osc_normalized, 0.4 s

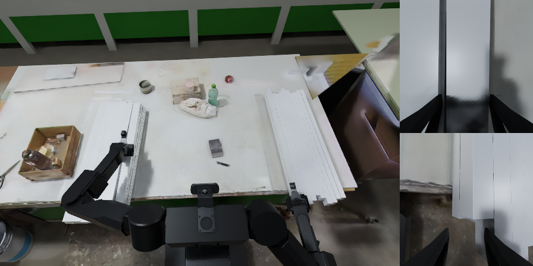R 178 -486 86, 50 -32 -80, 1 -93 38, 40. L 489 432 124, 40 3 -92, -2 -100 -5, 53. Camera -156 16 1273, 55 -1 -84, -4 -100 -2

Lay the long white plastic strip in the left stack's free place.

[0.003, 0.003, 0.004, 0.000, 0.000, 0.000, 0.19, 0.003, 0.008, 0.062, 0.338, -0.012, 0.010, -0.09]
